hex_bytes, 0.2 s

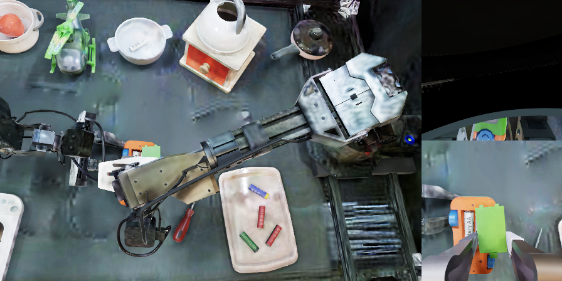R -12 611 166, 6 93 36, 100 -5 -3, 34. L -70 699 215, 91 41 3, 4 -16 99, 22. Camera 713, 16 92 35, 99 -17 0

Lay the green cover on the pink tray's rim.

83D94082F8087597639D2800800800800800800FFF
